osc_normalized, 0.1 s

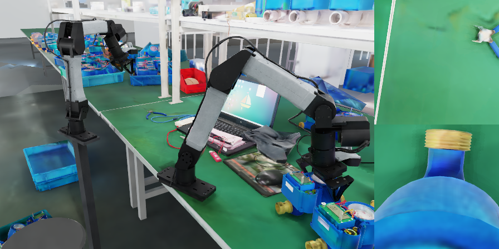R 159 -678 76, 23 -10 -97, -54 -84 -4, 97. L 359 390 232, 40 -8 -91, -17 -99 1, 98. Camera -626 -832 544, 72 59 -37, 64 -77 0

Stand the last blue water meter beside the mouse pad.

[0.002, 0.005, 0.081, -0.001, -0.006, -0.011, -1.00, 0.000, 0.000, 0.000, 0.000, 0.000, 0.000, -0.99]
